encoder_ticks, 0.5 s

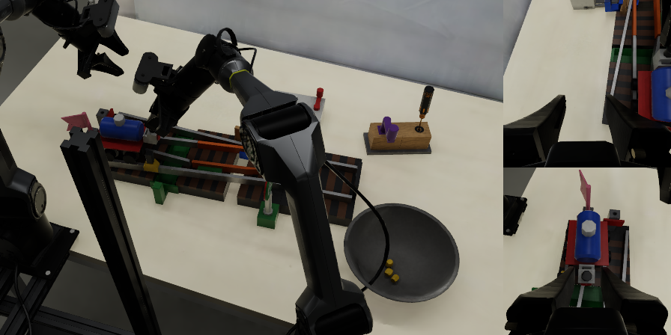R joints 43 126 -104 40 56 -76, 276 170 149, -14 60 -78, 97 24 1, 30. L joints 19 97 -70 -39 64 113, 365 298 179, 34 -49 -80, -93 -32 -20, 47. Camera -360 -317 960, 57 25 -78, 40 -92 0
2532,3478,863,2504,2686,1184,30,2262,3155,1253,1603,2776,3339,47

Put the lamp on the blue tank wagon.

2511,3444,848,2481,2747,1209,30,2262,3155,1253,1603,2776,3339,48
